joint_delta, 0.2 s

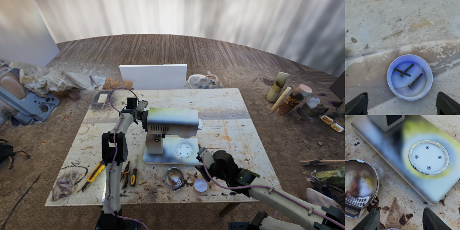R joints 42 67 40 -12 -3 -3, 253 -71 179, 53 55 -64, 72 -69 0, 36. L joints 0 147 128 -30 14 15, 651 268 96, 65 -24 -73, -36 -93 -1, 59. Camera -86 46 924, 66 2 -75, 2 -100 -1

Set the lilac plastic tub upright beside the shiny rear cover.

R500500500500500500499 L490531514525489483501
